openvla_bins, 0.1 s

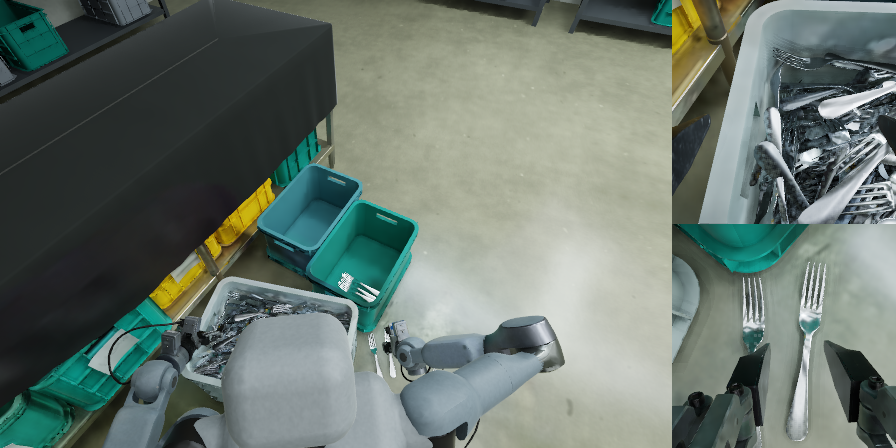R 204 452 1366, -9 22 97, 98 -17 13, 37. L -410 317 1179, 14 -24 96, 99 11 -11, 101. Camera 1471, -3 -62 -79

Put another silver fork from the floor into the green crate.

130 131 131 129 133 132 95 128 128 128 128 128 128 255
